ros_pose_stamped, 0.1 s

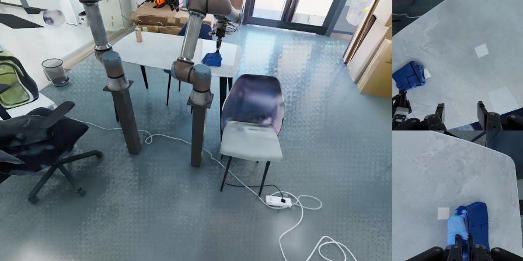R 569 -328 832, -39 2 -92, -92 5 39, 9. L 527 23 1130, 31 -27 -91, 50 86 -8, 49. Camera -1194 -504 1634, 70 13 -71, 22 -98 4
right_pose: {position: {x: 0.5689, y: -0.3278, z: 0.8316}, orientation: {x: 0.673, y: -0.712, z: -0.144, w: 0.137}}
right_gripper: {position: 0.0093}
left_pose: {position: {x: 0.5270, y: 0.0227, z: 1.1300}, orientation: {x: 0.243, y: 0.947, z: -0.093, w: 0.188}}
left_gripper: {position: 0.0486}

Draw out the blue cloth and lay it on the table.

right_pose: {position: {x: 0.5878, y: -0.3281, z: 0.8165}, orientation: {x: 0.674, y: -0.712, z: -0.145, w: 0.136}}
right_gripper: {position: 0.0001}
left_pose: {position: {x: 0.5270, y: 0.0227, z: 1.1299}, orientation: {x: 0.243, y: 0.947, z: -0.093, w: 0.188}}
left_gripper: {position: 0.0485}
